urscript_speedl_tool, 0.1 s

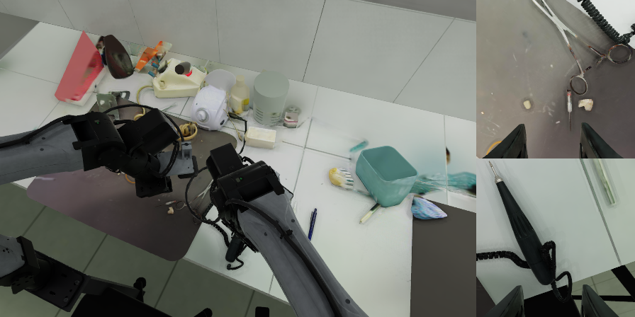R 26 591 152, 8 100 4, 74 -3 -68, 41. L -169 610 273, 20 97 13, 23 9 -97, 38. Camera 720, 0 88 48, 100 0 0

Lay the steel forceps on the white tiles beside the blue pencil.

speedl(in_tool([-0.004, 0.002, 0.001, 0.00, 0.00, 0.00]), a=5) # right
rq_move(148) # right
speedl(in_tool([0.024, 0.038, 0.082, -0.10, -0.13, 0.24]), a=5) # left
rq_move(154) # left
